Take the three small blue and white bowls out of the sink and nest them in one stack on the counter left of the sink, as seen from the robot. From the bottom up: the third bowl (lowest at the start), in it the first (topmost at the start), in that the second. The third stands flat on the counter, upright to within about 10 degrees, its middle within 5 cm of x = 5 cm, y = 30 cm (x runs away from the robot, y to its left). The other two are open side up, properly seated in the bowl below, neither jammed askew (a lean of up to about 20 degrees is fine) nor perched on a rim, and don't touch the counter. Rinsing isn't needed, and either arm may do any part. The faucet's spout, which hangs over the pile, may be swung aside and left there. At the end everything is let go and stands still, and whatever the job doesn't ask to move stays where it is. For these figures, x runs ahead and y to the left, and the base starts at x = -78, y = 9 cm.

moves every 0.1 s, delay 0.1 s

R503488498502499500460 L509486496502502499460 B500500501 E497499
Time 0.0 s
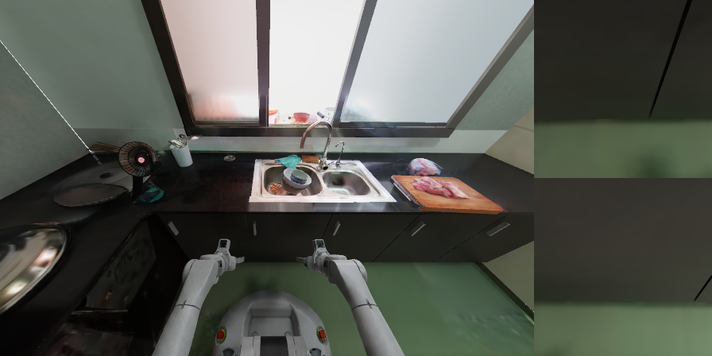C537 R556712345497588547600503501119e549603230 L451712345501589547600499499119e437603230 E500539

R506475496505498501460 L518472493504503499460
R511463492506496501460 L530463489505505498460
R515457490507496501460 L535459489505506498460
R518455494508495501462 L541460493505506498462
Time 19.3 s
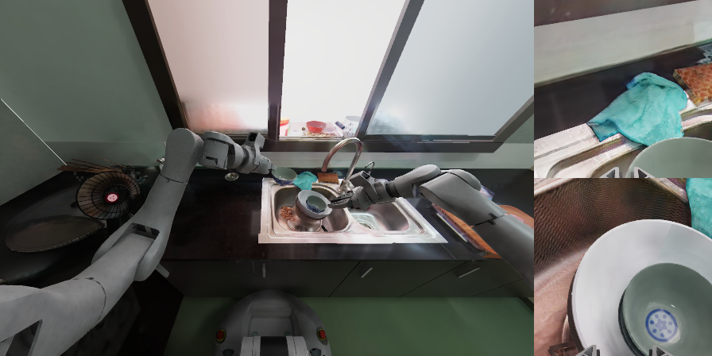C539 R576638371452577543565498576028e617583253 L508599389547561565586485452004e416581288 E500539

R496506507 L487508496500500500496e473487490
R496506508499501500500 L486508496
R496506507 L485509496
R497504509 L486507496e480488491
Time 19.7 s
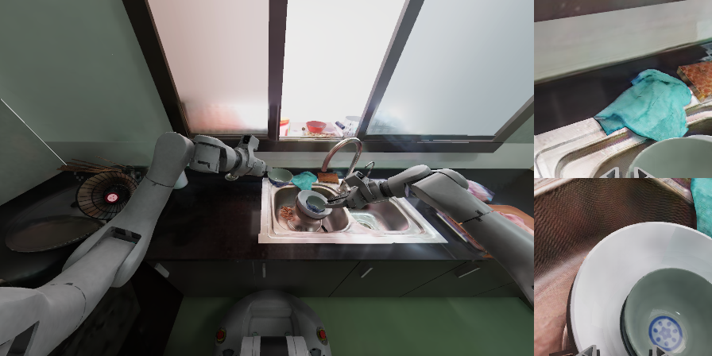C539 R573640373452577542565500576028e616584256 L503600387547560565586485451004e408578284 E500539

R496506508499500500500 L485507497e476483491
R496506508 L485508496
R496504508 L486508495499499500496
R495505508499501500500 L486507496e482486489
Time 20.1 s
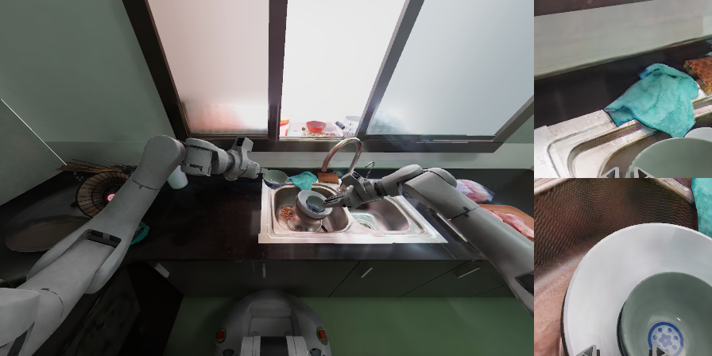C539 R571643376452578541565501576028e614585260 L498601386547560565586485452004e401574281 E500539

R495506508 L487507496e480482489
R496505509 L486508496
R496505508499500500500 L487509495
R496506507 L486507496
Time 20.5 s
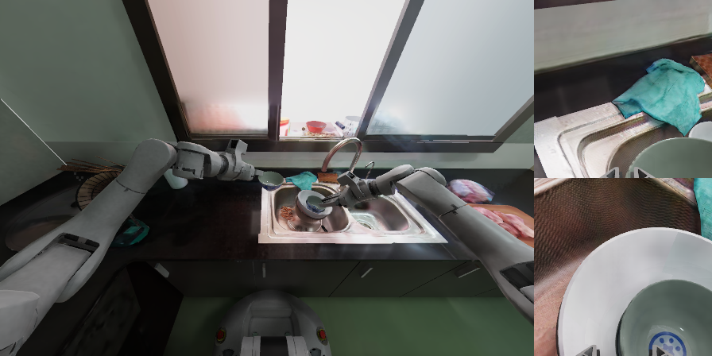C539 R568645379452578540565502576028e612586263 L493603384547560565586484452004e395569276 E500539

R495505508 L485507496e487489487
R494506507 L486507496e486487487
R495506507499500500500 L485508497
R495507507 L486509496
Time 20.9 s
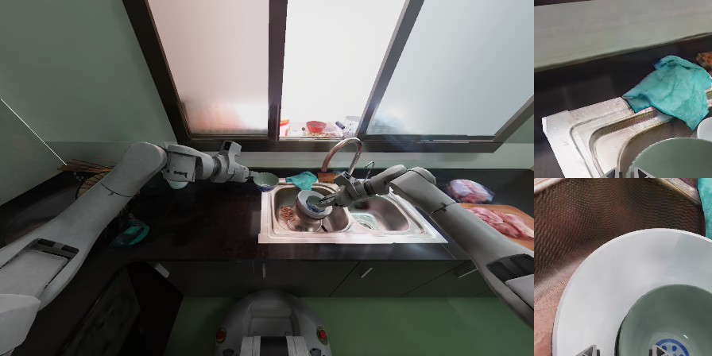C539 R566648381451578539565503576028e610587266 L488604383547560565586484452004e391566272 E500539

R495505507 L485506497
R497504504 L491506497
R498504503500500500500 L492506497
R497506503 L491505498
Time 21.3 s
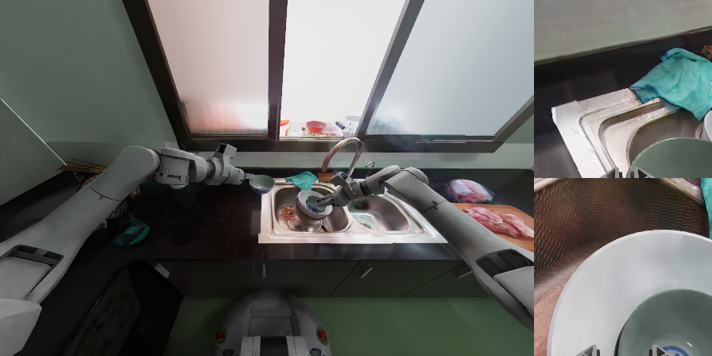C539 R565650382451578538565504576028e608587268 L484605382547560565586484452004e388564268 E500539

R497506504 L490505498500499500496
R498505503 L491505498
R498505503 L492505498
R498506502 L492505498
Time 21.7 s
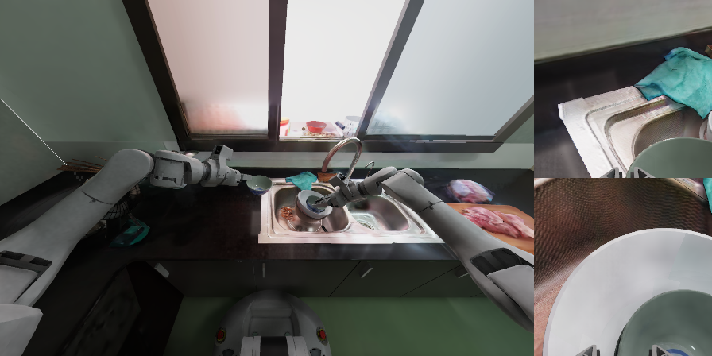C539 R564652383451578538565504576028e607588269 L481606381547560565587483453004e387564265 E500539

R498505502 L493504498
R498504502 L494504498
R499504502 L494504499
R499504501 L494504499
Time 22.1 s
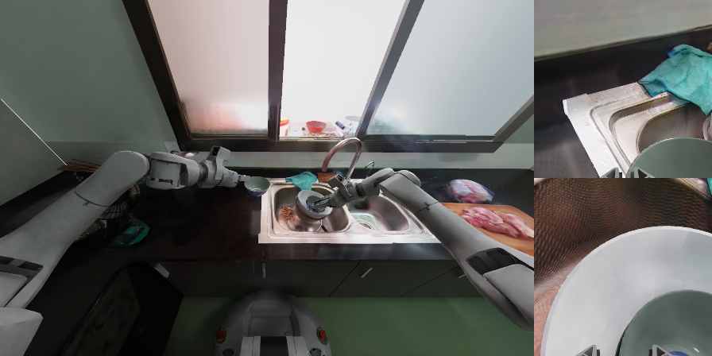C539 R563654384451578538565504576028e606589269 L479607380547560565587483453004e386563263 E500539

R499504501 L494504499
R499504501 L495503499
R499504501 L496503499
R500503501 L496503500
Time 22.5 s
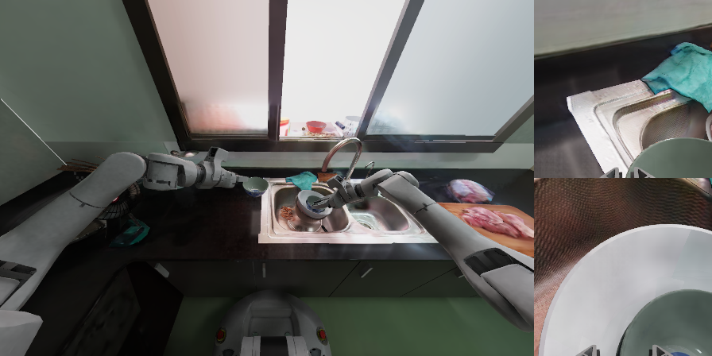C539 R562655384451578538565504576028e606589269 L477607380547560565587483453004e385562262 E500539

R500502501 L496503500
R500503500 L496502500
R500503500 L496503500
R500504500 L496503500
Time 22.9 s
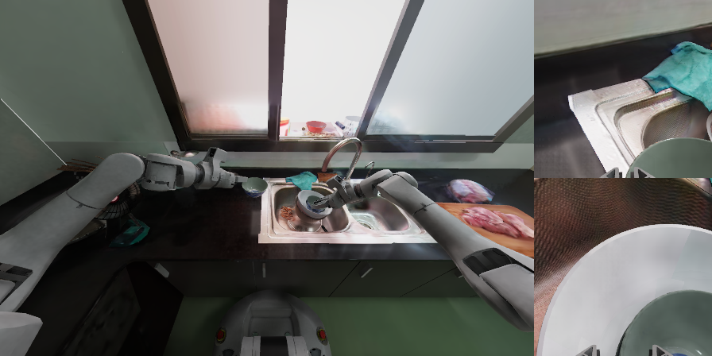C539 R562655384451578538565504576028e605589269 L477607380547560565587483453004e385562261 E500539

R500504500 L496503499
R499504500 L496502500
R499504500 L496503500
R500504500 L496502500
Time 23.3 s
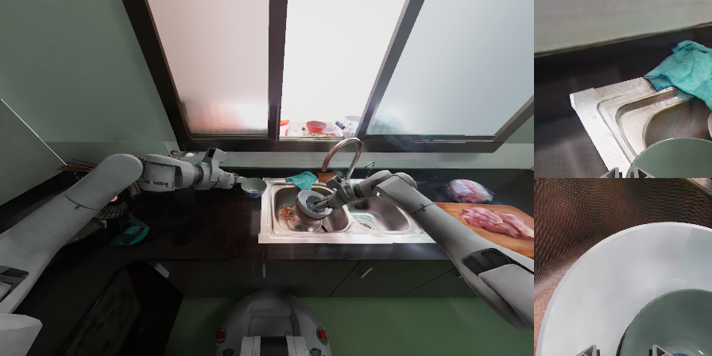C539 R562656384451578538565504576028e605590269 L476608379547560565586483453004e384561260 E500539

R500503500 L496503499
R500504500 L496503499
R500504500 L496503500
R500503500 L497502500
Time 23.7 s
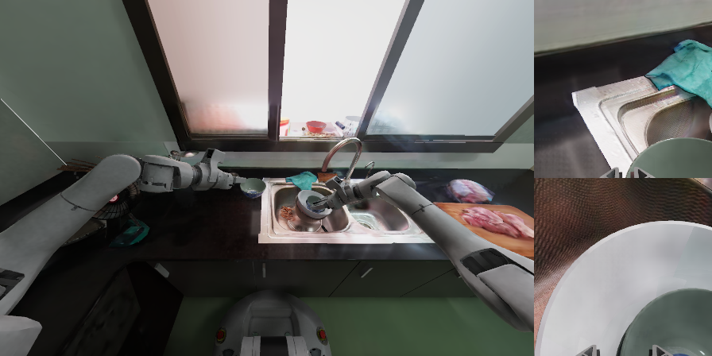C539 R561657384451578538565504576028e605590269 L475608379547560565587483453004e384561259 E500539

L498502501
L498502501
L498502501
L499502500
hold
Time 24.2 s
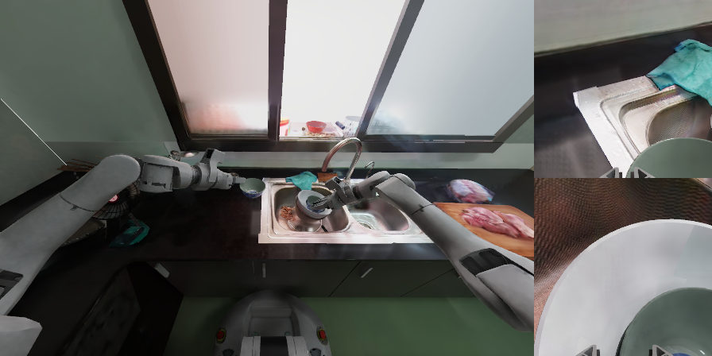C539 R561657384451578538565504576028e604590269 L474608379547560565587484453004e384561259 E500539

hold
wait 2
R500494499500500501472 L496501499500500499496
R500488499500500501472 L492502499
R500484499499501500491 L491503498
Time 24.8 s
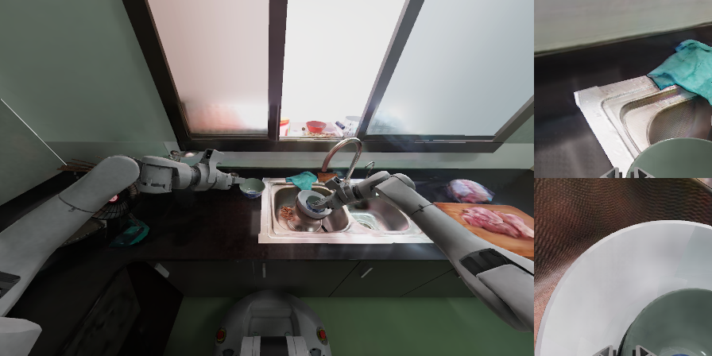C539 R561657384451578538565504576006e605590269 L473608379547559565587483453004e384561258 E500539

R500482499 L491504497
R500479501 L491503497
R500481502 L492503497
R497483502 L495502498
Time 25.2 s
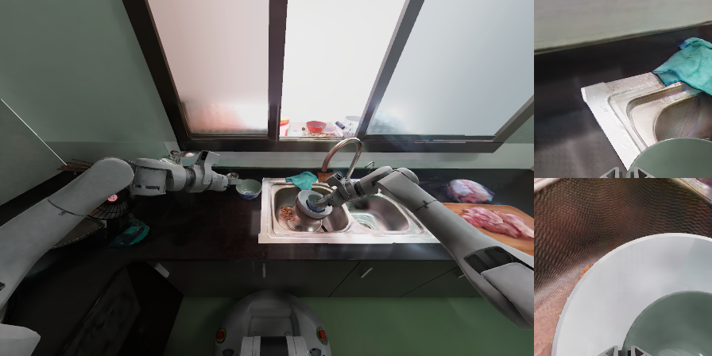C539 R561652383452579538566504575003e606589270 L470609378547559565586483453004e383559255 E500539

R493483502 L497502499
R491483503501500500497 L497500500
R491483503 L497500500
R490483502 L497500500
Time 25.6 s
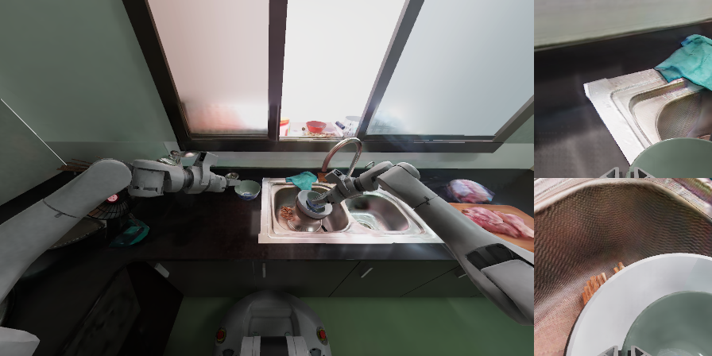C539 R559647384452579538565503576004e606588271 L469610378547560565586483453004e382559254 E500539

R490484502501500500497 L498500499
R489485502 L498499499
R489486501501500499497 L498500499
R488486501 L498500500
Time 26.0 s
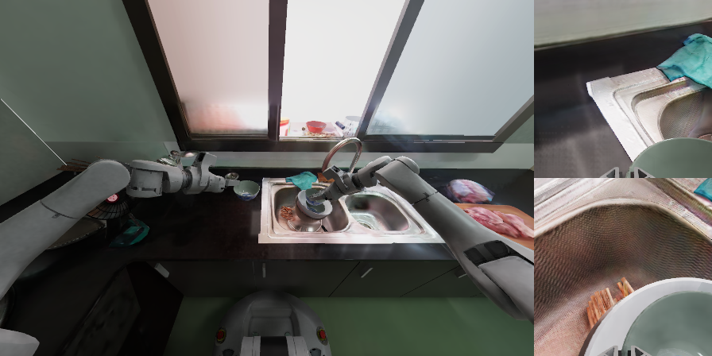C539 R555642384453579539566502576004e606587273 L468610377547560565587483453004e382559253 E500539

R488487501 L498500500
R488487502 L497499500
R488488502501500499497 L497499499
R488487502 L498500499
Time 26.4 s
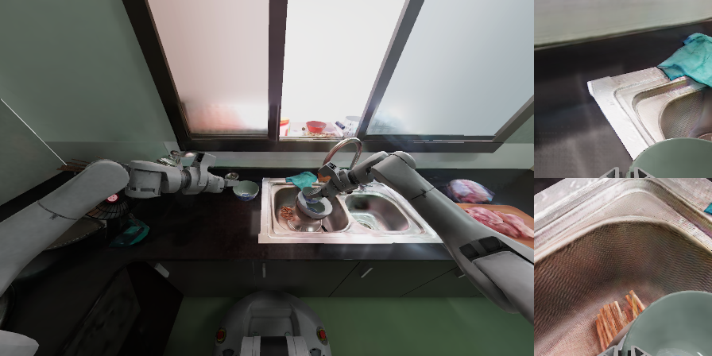C539 R550638384453579539565501576004e604587275 L467610377547559565587483453004e382558252 E500539

R489487502 L498500500
R489487502501500499497 L498499500
R489487502 L497499500
R492491502
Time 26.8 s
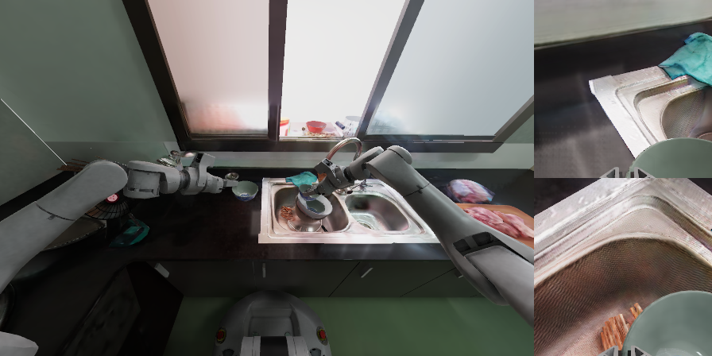C539 R546634384454580540565500576004e603586277 L466611377547559565587483453004e382558252 E500539

R493491502 L498500500
R491490502501500499497e501494508 L498500500
R488487502e500493510 L498500500
R490486502 L498500500
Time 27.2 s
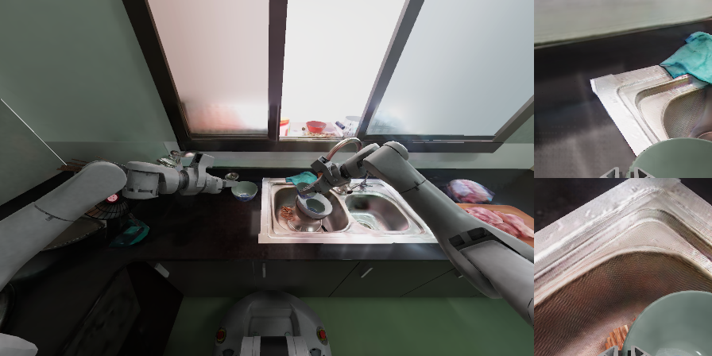C539 R541631385455580540565498576004e602585280 L465611377547560565587483453004e381558251 E500539

R489487501500499499497 L497499500
R487487500 L497499500
R487485502 L497500499
R489488501501500500497 L498500499
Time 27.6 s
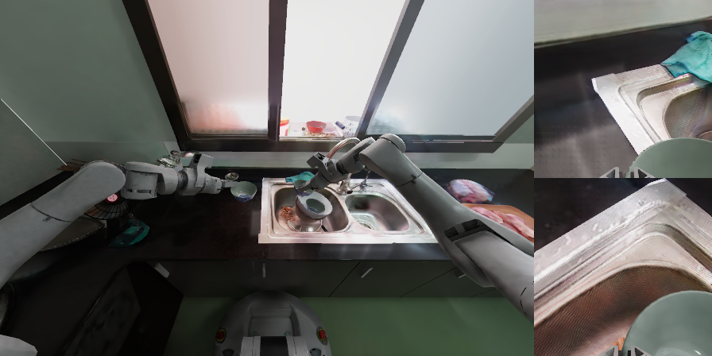C539 R537627385456580540565498576004e601583284 L464611376547559565587483453004e381558250 E500539

R488489501 L497501499500499499496
R488490502501500499497 L496500499
R490487503e514475514 L496501498
R499488506 L497501499
